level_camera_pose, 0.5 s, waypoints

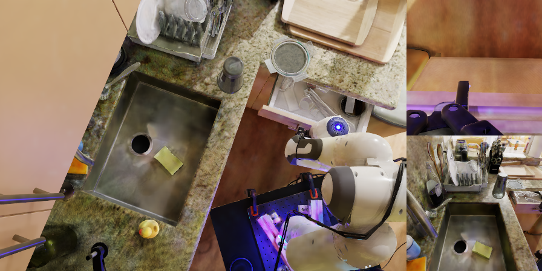R 439 1310 203, 7 100 6, -94 5 35, 72. Camera 1387, 0 99 16, 100 0 0
R610828301507600506406505535072

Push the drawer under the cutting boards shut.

R617830320513597518407506535072
